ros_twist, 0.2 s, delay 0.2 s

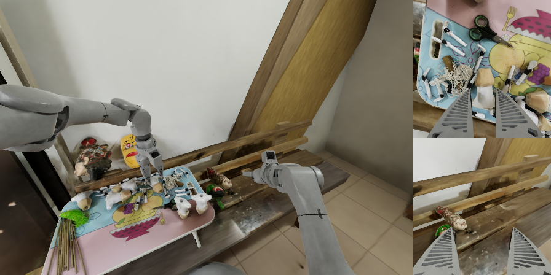R 508 -227 65, 76 0 -65, -1 -100 -1, 119. L 480 273 65, 8 -1 -100, -67 74 -6, 52. Base. Camera -120 23 640, 86 0 -50, 0 -100 0

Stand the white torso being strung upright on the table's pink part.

right_twist: {linear: {x: 0.000, y: 0.000, z: 0.000}, angular: {x: 0.00, y: 0.00, z: 0.00}}
right_gripper: {position: 0.119}
left_twist: {linear: {x: 0.003, y: 0.001, z: -0.018}, angular: {x: -0.01, y: 0.00, z: 0.02}}
left_gripper: {position: 0.053}
cmd_vel: {linear: {x: 0.000, y: 0.000}, angular: {z: 0.00}}
